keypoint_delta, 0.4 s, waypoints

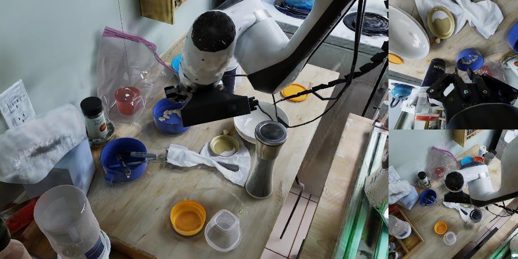R -3 607 700, -11 86 51, -96 3 -26, 35. Camera 713, 1 71 70, 100 -1 0

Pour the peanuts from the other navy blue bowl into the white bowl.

R506503508505495510494492515
